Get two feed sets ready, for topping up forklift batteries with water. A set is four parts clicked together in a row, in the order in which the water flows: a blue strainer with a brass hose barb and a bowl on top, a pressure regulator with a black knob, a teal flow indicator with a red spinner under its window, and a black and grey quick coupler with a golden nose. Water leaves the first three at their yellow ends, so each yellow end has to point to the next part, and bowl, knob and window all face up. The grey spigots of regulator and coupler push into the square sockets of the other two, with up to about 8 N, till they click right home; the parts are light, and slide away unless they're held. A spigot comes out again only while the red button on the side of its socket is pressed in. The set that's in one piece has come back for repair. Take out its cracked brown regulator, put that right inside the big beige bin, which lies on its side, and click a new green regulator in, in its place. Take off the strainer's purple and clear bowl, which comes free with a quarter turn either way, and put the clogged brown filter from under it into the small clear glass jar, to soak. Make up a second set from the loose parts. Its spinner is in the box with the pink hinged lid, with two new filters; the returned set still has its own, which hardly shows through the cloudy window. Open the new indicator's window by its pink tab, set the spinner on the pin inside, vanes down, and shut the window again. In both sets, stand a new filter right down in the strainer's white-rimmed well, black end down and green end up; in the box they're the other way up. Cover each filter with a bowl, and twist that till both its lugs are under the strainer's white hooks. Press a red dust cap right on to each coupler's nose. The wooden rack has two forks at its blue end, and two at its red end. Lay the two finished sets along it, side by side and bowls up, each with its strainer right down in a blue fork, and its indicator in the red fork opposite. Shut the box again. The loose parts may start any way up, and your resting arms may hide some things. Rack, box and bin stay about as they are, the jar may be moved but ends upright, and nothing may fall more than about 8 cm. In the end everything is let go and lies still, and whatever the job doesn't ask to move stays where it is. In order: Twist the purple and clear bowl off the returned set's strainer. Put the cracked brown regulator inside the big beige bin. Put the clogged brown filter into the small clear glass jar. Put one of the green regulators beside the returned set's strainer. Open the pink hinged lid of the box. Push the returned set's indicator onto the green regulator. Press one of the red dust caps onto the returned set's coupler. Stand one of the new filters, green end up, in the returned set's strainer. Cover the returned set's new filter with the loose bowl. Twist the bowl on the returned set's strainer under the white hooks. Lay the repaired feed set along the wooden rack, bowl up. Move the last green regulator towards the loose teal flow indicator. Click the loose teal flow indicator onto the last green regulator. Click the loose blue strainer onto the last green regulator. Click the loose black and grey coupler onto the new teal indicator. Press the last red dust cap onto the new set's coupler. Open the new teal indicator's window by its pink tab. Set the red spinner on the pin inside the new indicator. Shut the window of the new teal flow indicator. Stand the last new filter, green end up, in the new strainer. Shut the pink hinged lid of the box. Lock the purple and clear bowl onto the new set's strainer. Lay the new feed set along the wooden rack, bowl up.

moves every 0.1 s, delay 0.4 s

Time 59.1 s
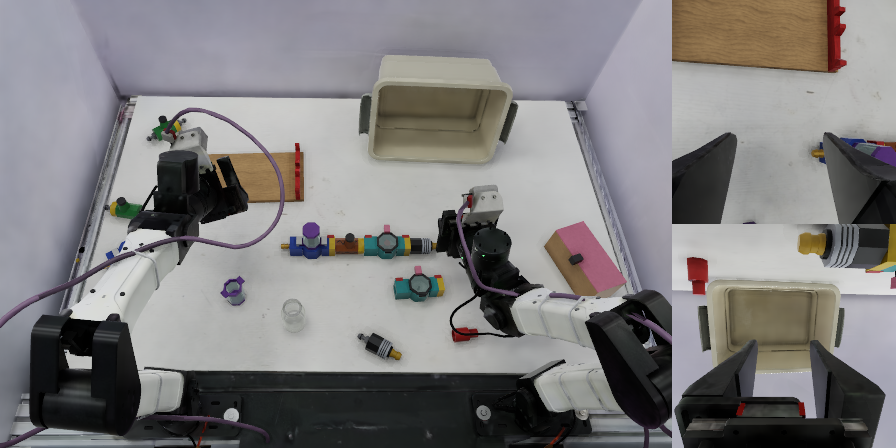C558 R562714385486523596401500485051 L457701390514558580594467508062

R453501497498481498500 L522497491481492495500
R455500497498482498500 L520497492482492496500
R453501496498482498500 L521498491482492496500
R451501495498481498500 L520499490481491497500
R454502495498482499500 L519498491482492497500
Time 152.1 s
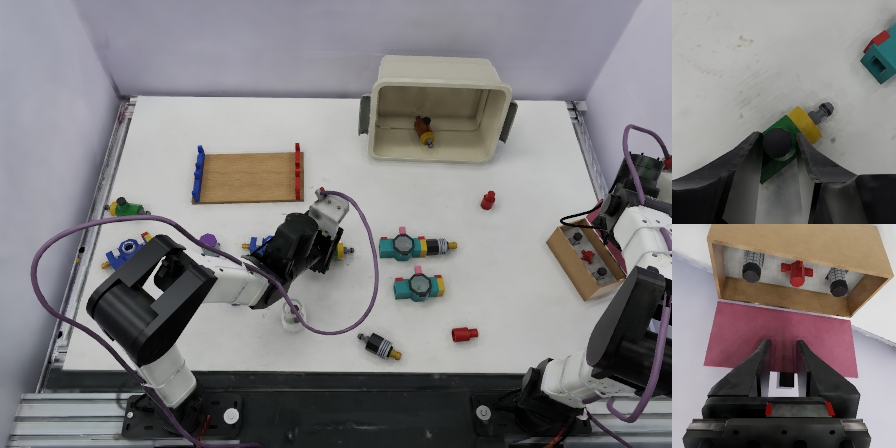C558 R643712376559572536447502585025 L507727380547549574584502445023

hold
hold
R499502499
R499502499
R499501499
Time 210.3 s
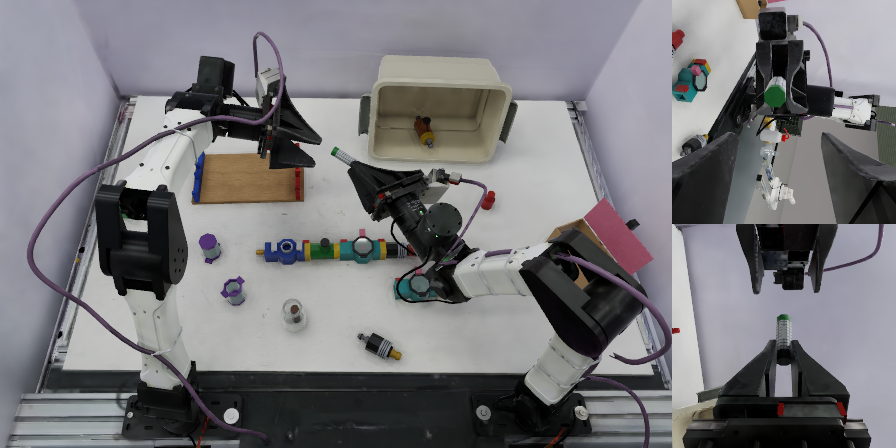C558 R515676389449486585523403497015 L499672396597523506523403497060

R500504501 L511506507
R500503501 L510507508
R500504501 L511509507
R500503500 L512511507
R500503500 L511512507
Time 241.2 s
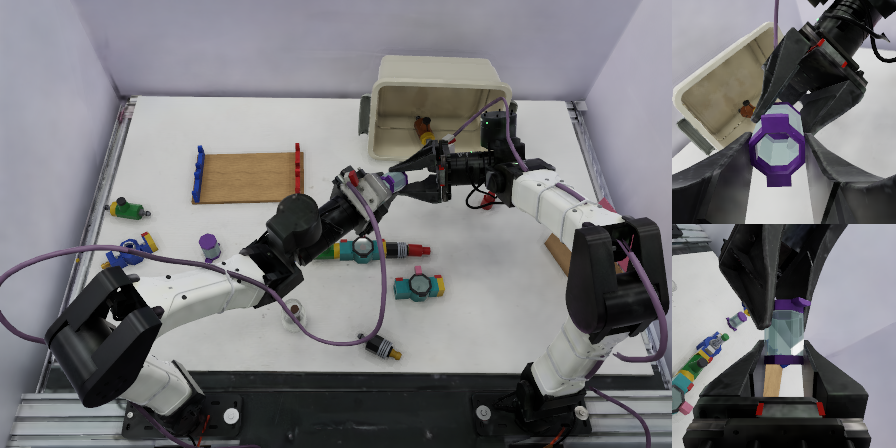C558 R529674380402518504488420558034 L531669374576490564564528428034

hold
hold
hold
hold
R500499498
hold
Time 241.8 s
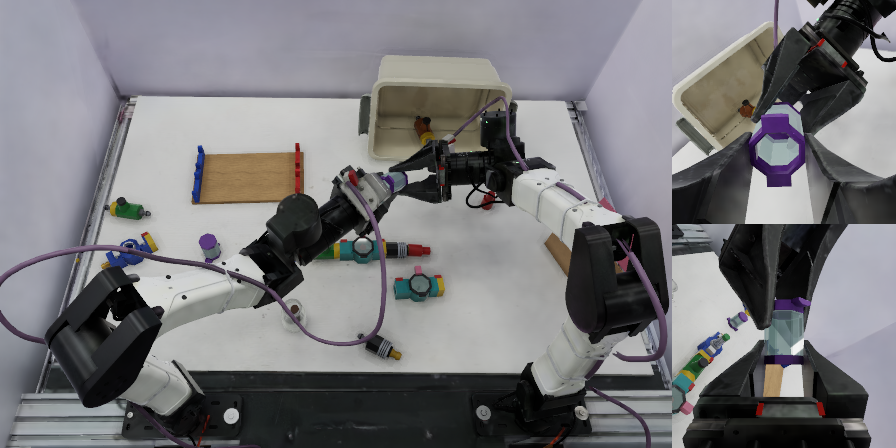C558 R529674380402518504487420559034 L531669374576490564564528428034

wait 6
L500500500501500501518
L500500500501500501518
L500500500501500500517
hold
R500501503498502499490
R500501503498503499490
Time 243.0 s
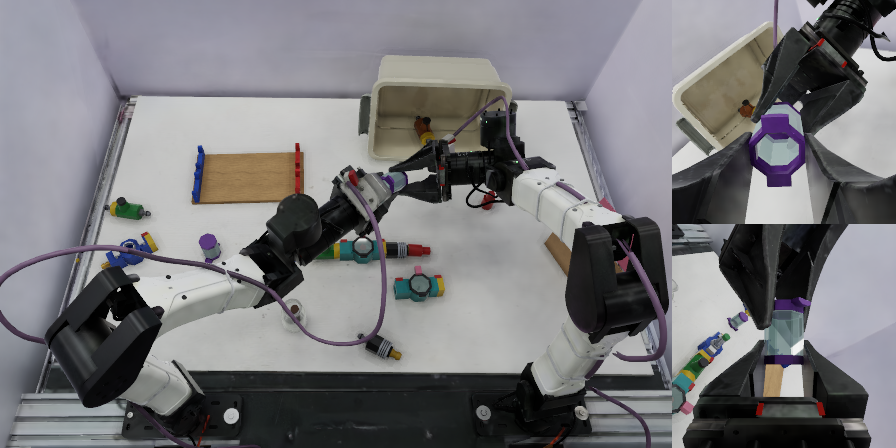C558 R530674379402518502487419557034 L531669374576490564564529429049

R500501503498502499490
R499501503 L488503491
R499501503 L476505482
R499501503 L474506480
R500500503 L467503486497501500500
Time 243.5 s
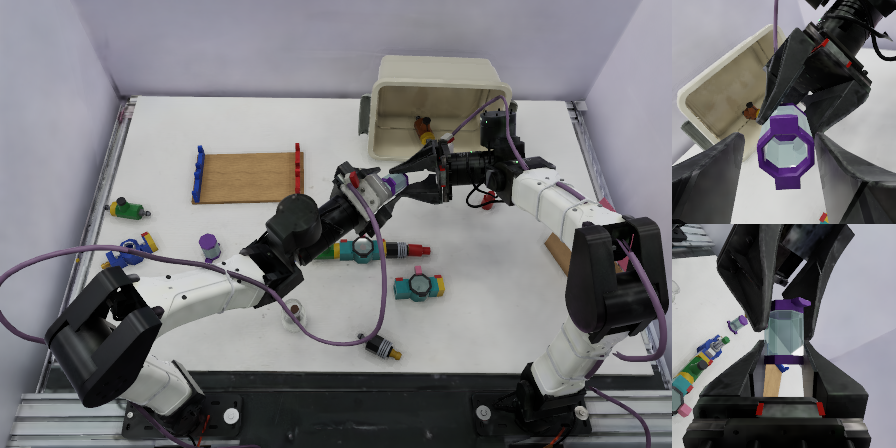C558 R530674379401517501487419557034 L531669374576489564564530429051

R500500502 L463506496495502501500
L455516502492502503500
L466521500491503504500
R495500500506501498490 L470524498490505504500
R489499500510501496490 L470527498489506504500
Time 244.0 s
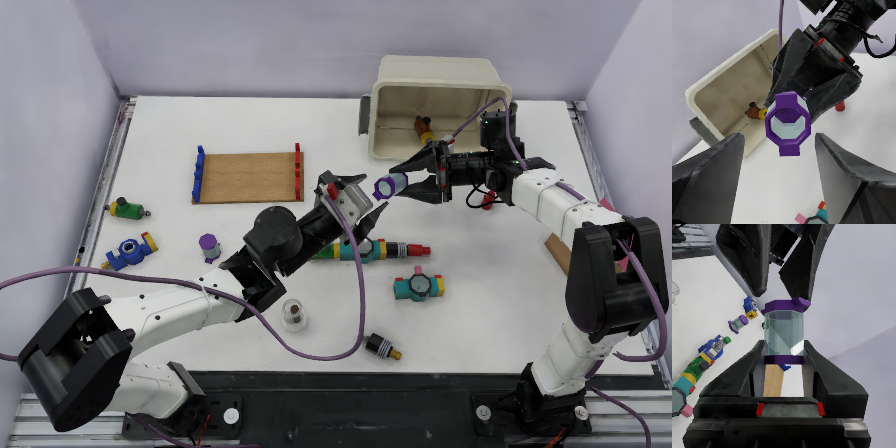C558 R530674379402518502487420558034 L523666369576485563564529429051

R485499500514501494490 L461531501488506504500
R485497498514500495490 L468527500489505503500
R484494498517499494490 L472528497489507503500
R485492499518499494490 L472531496488508503500
R483491499520499493490 L465535497487507503500
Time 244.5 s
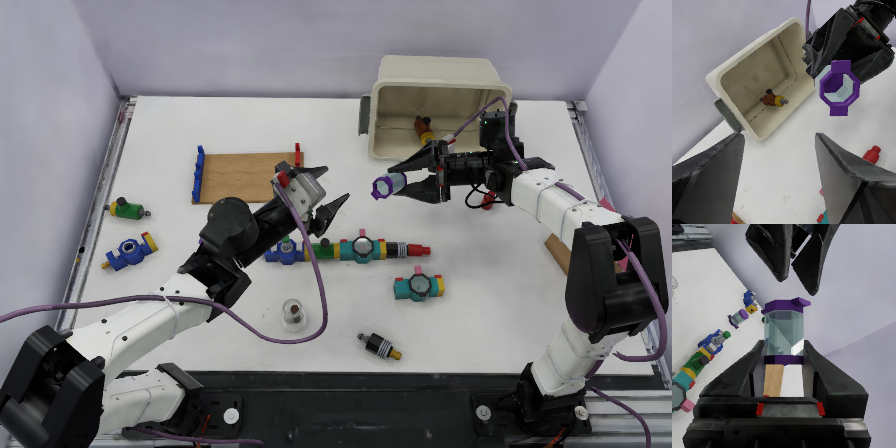C558 R528676380402521505485419557034 L505666373575488565566527429051

R486492498517499494490 L470532497488506502500
R486493497517499493490 L475534494488507501500
R486493498517500493490 L475536494488508501500
R483491498519499492490 L468540497488507500500
R486490497517499494490 L474535498489506500500
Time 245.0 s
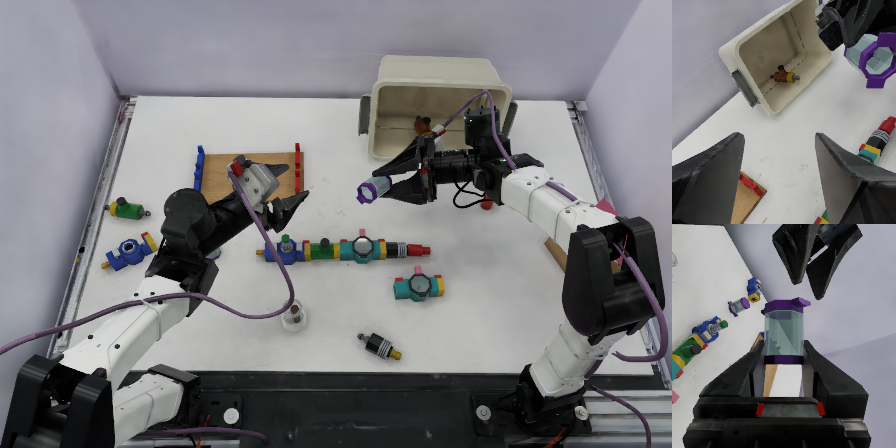C558 R522677380404527508479412543034 L489670376576492565565523428051

R486490497518499494490 L478537496490507500500
R487491498519499493490 L479537495491508499500
R485491498520499492490 L473542497490507499500
R487488498518498494490 L478538497490505499500
R487489499519498494490 L482537495491506499500
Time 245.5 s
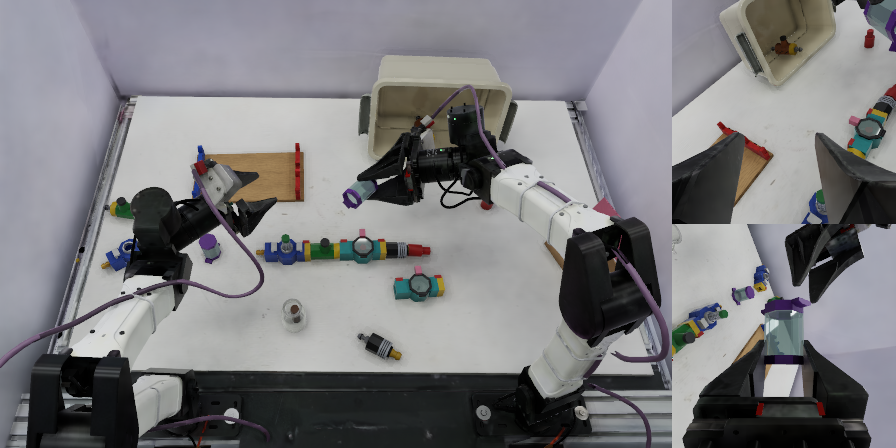C558 R517678379406533511472409531034 L478678377577497563563518424051

R488491499519498493490 L482538494493507499500
R485492499520498492490 L476545496492506499500
R487491498518498494490 L481541495492505499500
R487492499518498493490 L485540494493505500500
R488494501518498493490 L486539493494506500500
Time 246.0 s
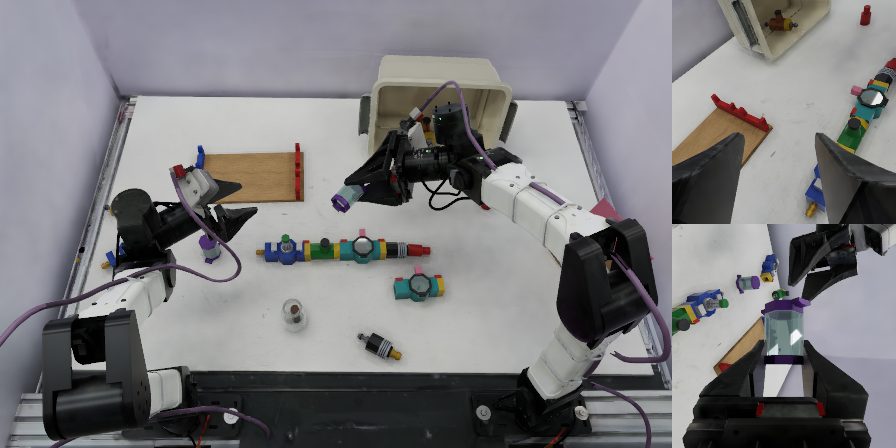C558 R512680378409539516464408517034 L468688379580501560560512421051

R486493501520498492490 L481547495493505500500
R487493501518498494490 L484541496493504499500
R485497501520498492490 L492525495496504499500
R482500502523497489490 L499510495498504499500
R478501503527496487490 L501504495499504499500
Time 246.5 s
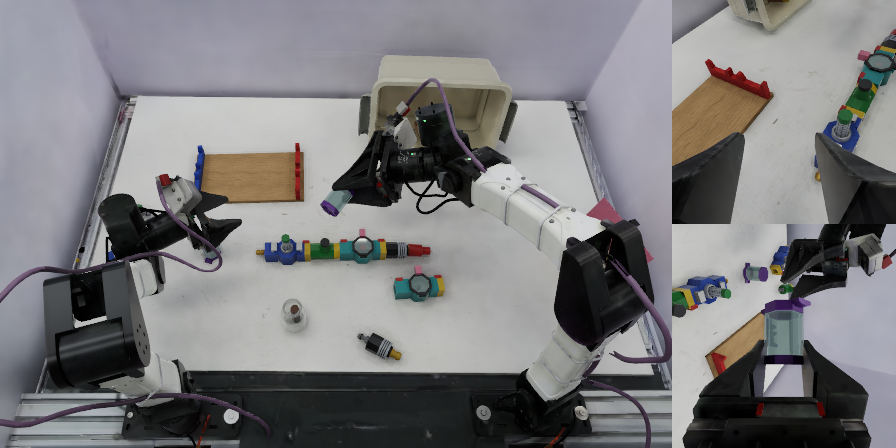C558 R507681377412543520456410501034 L459701380581505558558506419051

R475503504529496486490 L501504496498503499500
R476510506529496485490 L500504496497503499500
R478516509528497484490 L500505496496502498500
R479516511529497484490 L500505496496502498500
R479513512530497484490 L501505495496501498500
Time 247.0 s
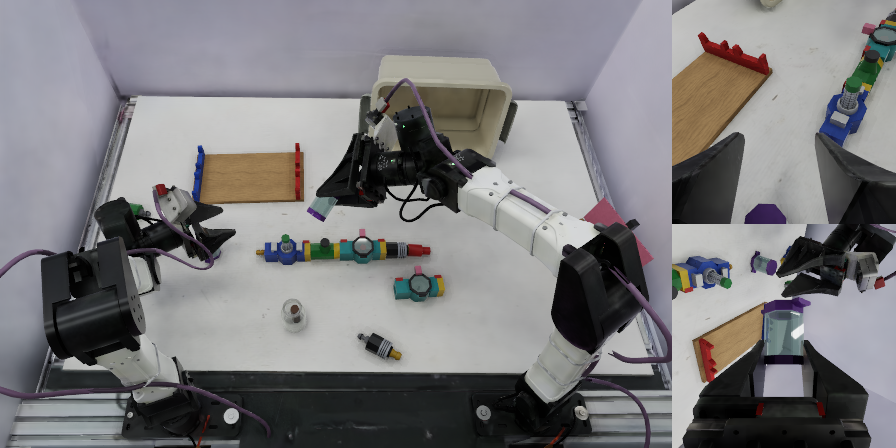C558 R500682375416547526447417480034 L456708380582507557557504418051

R479509512531496485490 L501505497497501499500
R478507513532496486490 L501503498
R479507515532496486490
R479508515532496486490
R480509515532496485490
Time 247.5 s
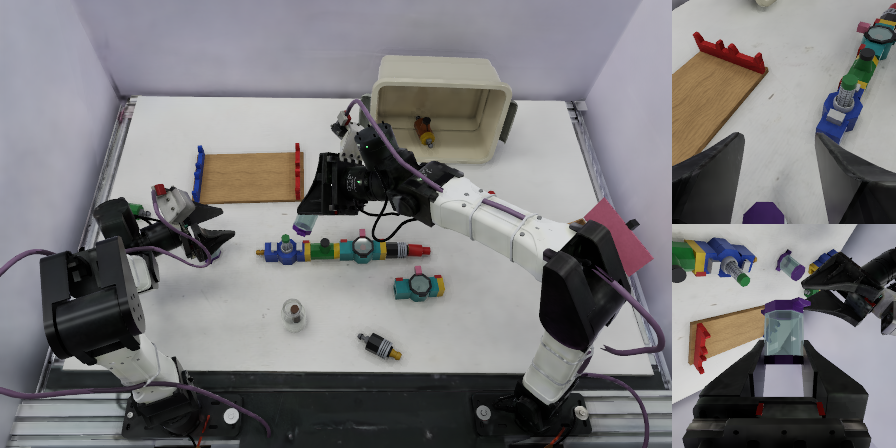C558 R491692373425555535435440454034 L456709379583507555555502416051

R480509514532496485490
R482510514531497485490
R484509514530497486490
R489505514524498490490
R493506513518500493490
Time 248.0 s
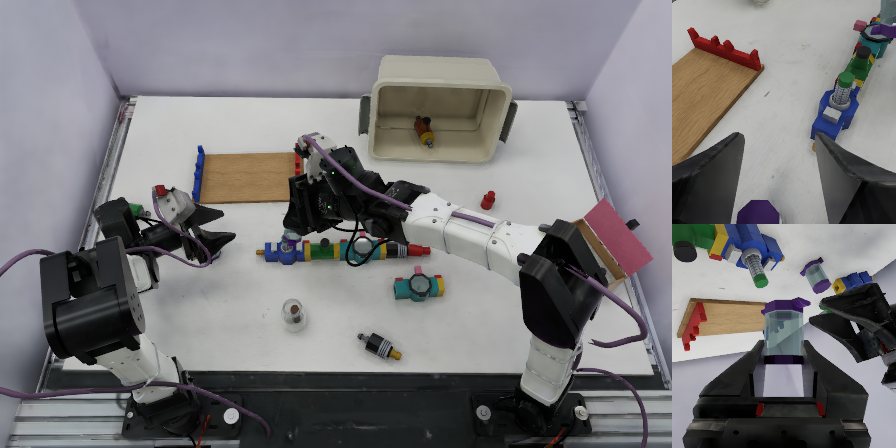C558 R485699373431557545431467436034 L456710379584508554555501416051

R496506512513501496490
R496507510510501498490
R495508506508500499490
R494507504506500499490
R494506504506500500490
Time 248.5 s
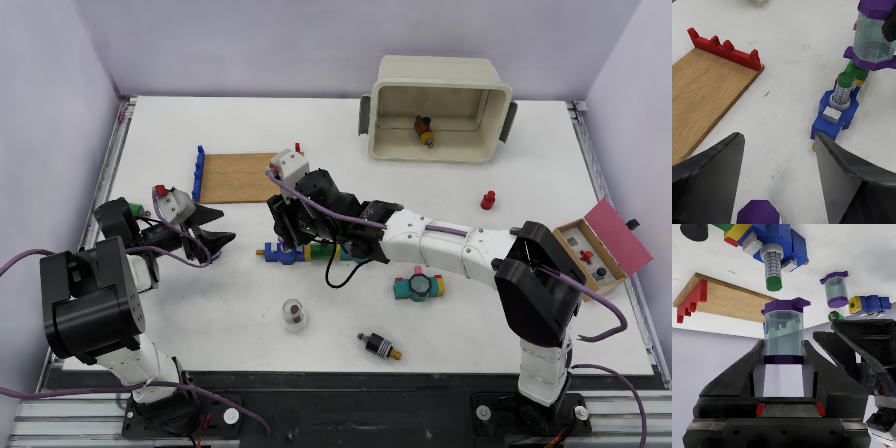C558 R481705374436554555432493427034 L456710379584508554555501416051

R494506504506500500490
R494505504506500500490
R495503504505500500490
R494500503505500500490
R495498503505500500490
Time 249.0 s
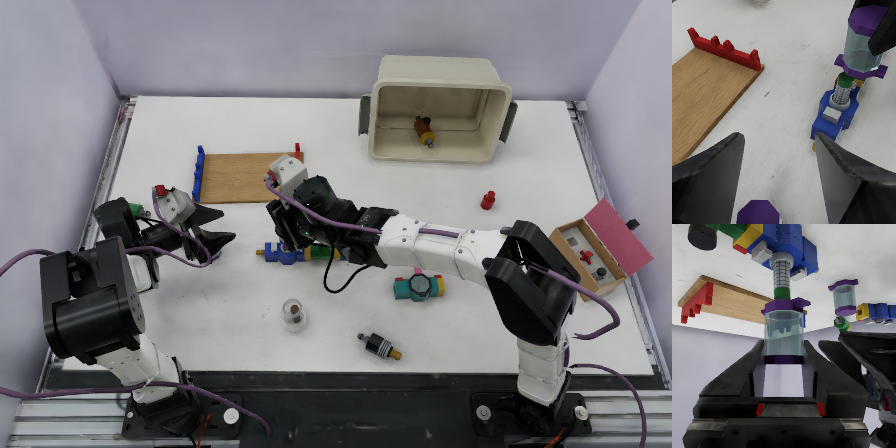C558 R481709376437553557431497427034 L456710379584508554555501416051

R495498503505500500490
R496498503504500500490
R496499502504500500490
R498499502
R499499501
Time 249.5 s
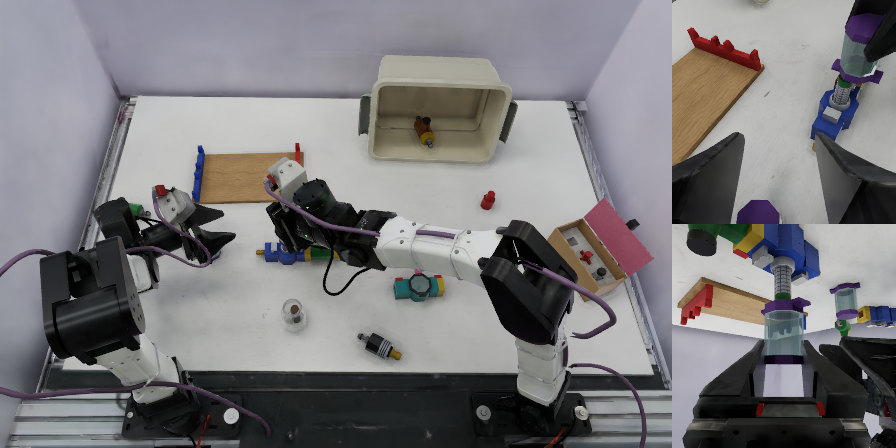C558 R481710376437552558431498427034 L456710379584508554555501416051

hold
hold
hold
hold
R500504500
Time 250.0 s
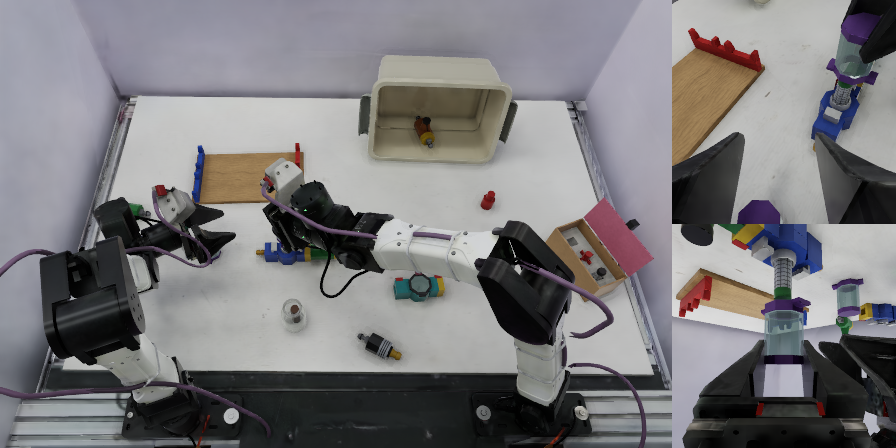C558 R480709377437550560431501427034 L456710379584507554555502416051

R499506500
R499506501
R499507501
R499507501
R499506501
R499506501
R499507501
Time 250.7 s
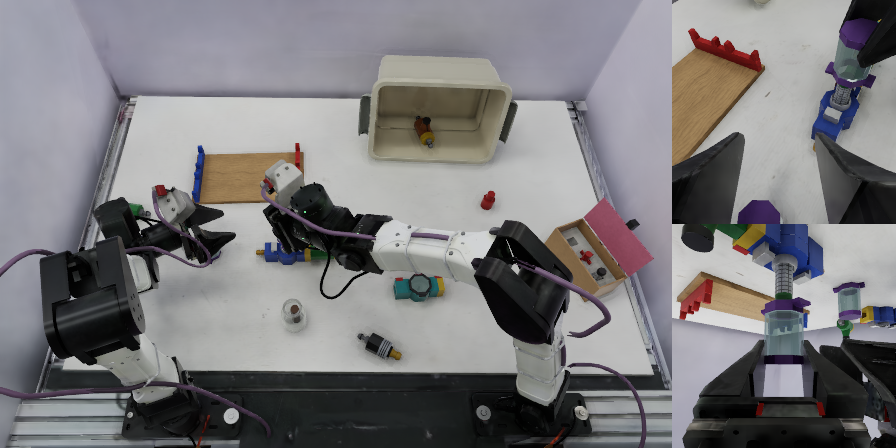C558 R480711377438550560431501427034 L456710379584507554555502416051

R499505501
R499506501
R499506501
R499505500
R499506500
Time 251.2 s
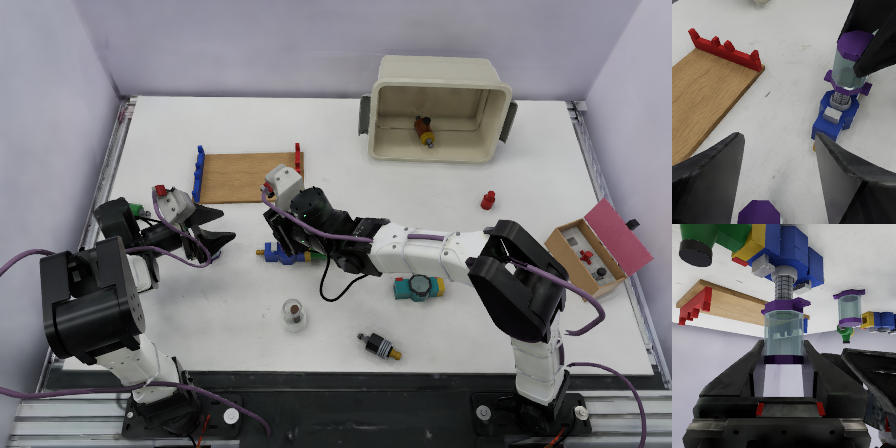C558 R480714377438550560431502427034 L456710379584507554555502416051

R499507500
R499505501
R499503501
hold
hold
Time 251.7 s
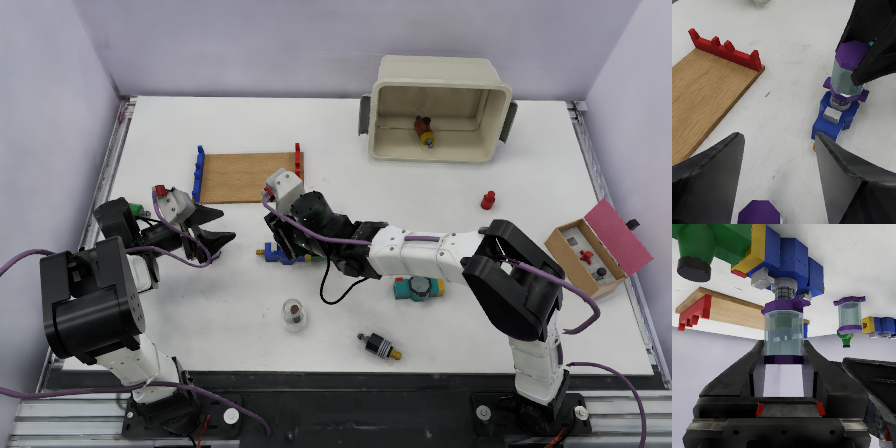C558 R480717377438550560431502427034 L456710379584507554555502416051

hold
hold
hold
R500501500
R500503501
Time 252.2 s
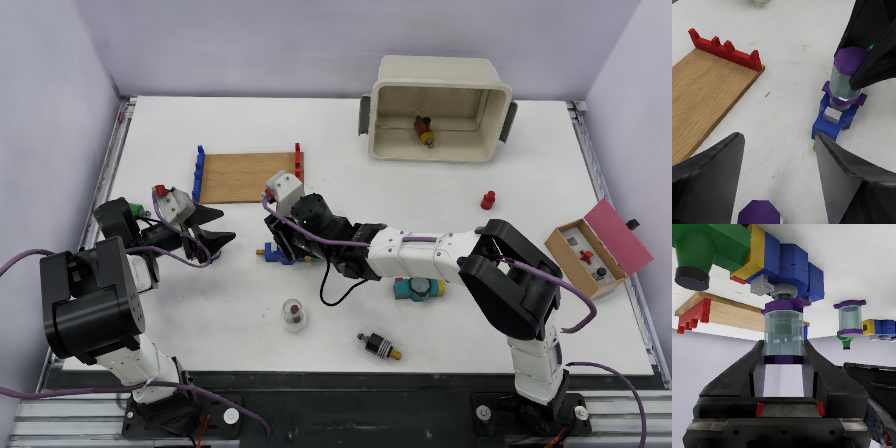C558 R480718377438550560431501427034 L456710379584507554555502416051

R499506501
R500508501
R500511500
R501511500
R500510500
R500510500
R500508501
R500505500
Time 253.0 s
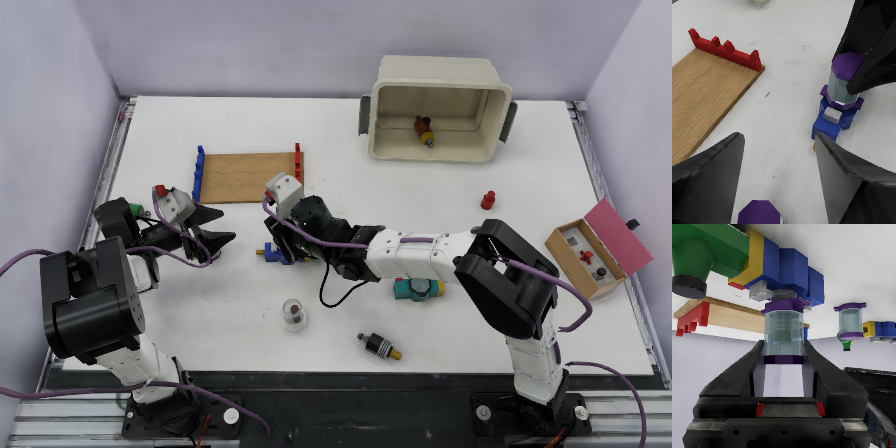C558 R479720377438550560431501427034 L456710379584507554555502416051

R500504500
R501504500
R501504500
R501504500
R501504500
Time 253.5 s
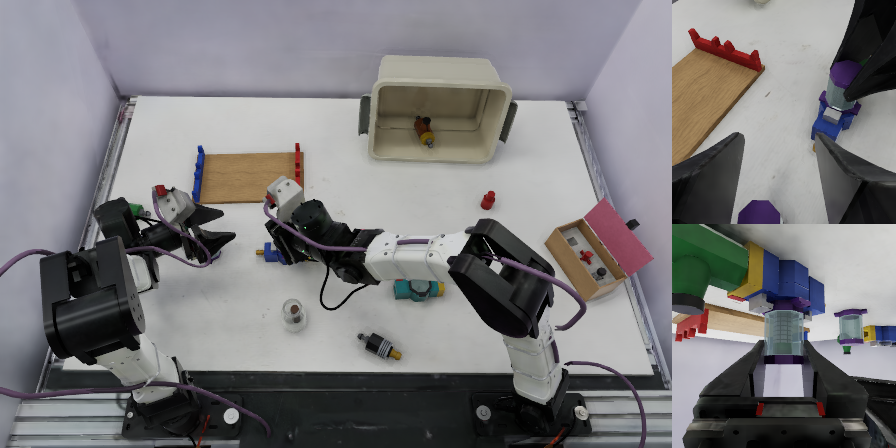C558 R479722377437549560431501427034 L456710379584507554555502416051

R501504499
R502504499
R502504499
R501504499
R502504499
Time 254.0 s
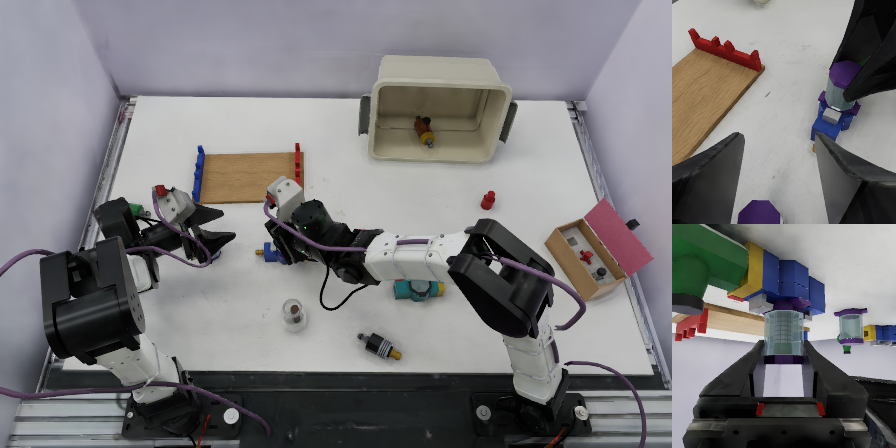C558 R479722377437549560431501427034 L456710379584507554555502416051

R502504499
R502504499
R501504499
R501504499
R501504499
R501504499
R501503499
R501503499
R501503499
R501503499
R501503499
R501503499
R501503499
R501503499
R501503500499500499519 L500500500500500500511
R501503499499500499519 L500500500500500500511
R501503499499500499518 L500500500500500500508
R499495500
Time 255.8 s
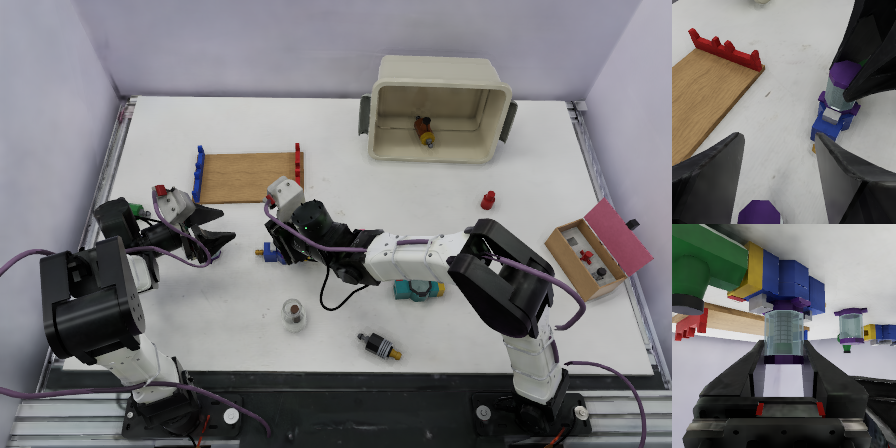C558 R479722377437549560431501427034 L456710379583508555555502416051

R496482503503500505500
R495480504503500506500
R495480504503500505500
R500467498503500505500 L503495500493498500500
R506455492503500505500 L507491500485496501500
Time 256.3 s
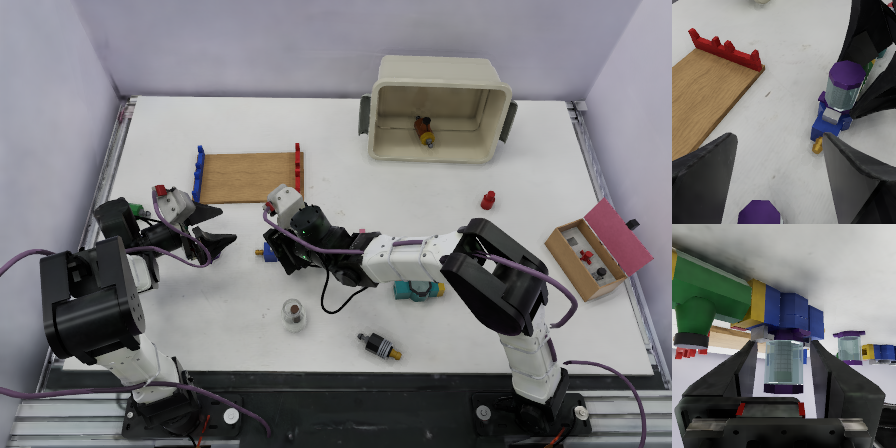C558 R481728376440555558432502427051 L456710379583508555555502416061

R507455492503500505500 L507490500485495501500
R521462494504500506500 L510491497482495503500
R532477495504500505500 L512500494477495503500
R534493495503500503500 L511504493477495503500
R534497506507500507500 L512503493477496505500
R531495514511499512500 L513504491476495506500
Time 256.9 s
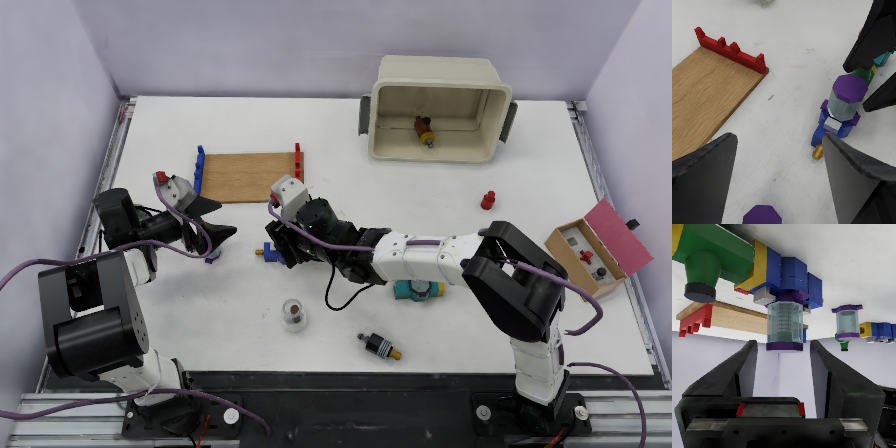C558 R482717375436549560432501427051 L457705381581512557558497418061

R526496514511498511500 L512504491479496506500
R514502514510498510500 L514503490478496509500
R500503512510497509500 L514503490476496511500
R494501508509497508500 L516502491475496514500
R495505505505498504500 L517503490474496516500
